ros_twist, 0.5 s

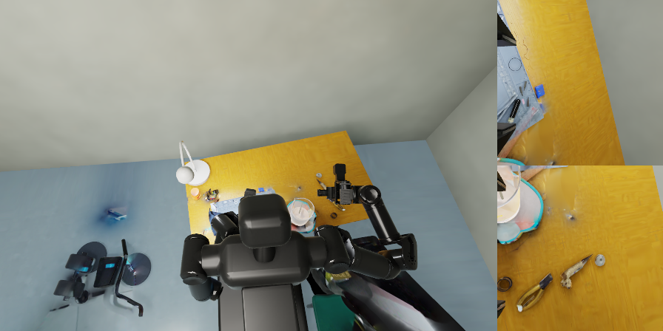R 331 -362 246, 39 2 -92, -9 -99 -6, 101. L 333 14 225, 74 -19 -64, -24 -97 1, 76. Camera -172 40 1470, 49 -1 -87, -7 -100 -2

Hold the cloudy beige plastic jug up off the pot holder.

right_twist: {linear: {x: -0.082, y: -0.058, z: -0.099}, angular: {x: 0.04, y: 0.62, z: -0.24}}
right_gripper: {position: 0.093}
left_twist: {linear: {x: -0.025, y: -0.232, z: -0.015}, angular: {x: -0.02, y: 0.07, z: -0.11}}
left_gripper: {position: 0.044}
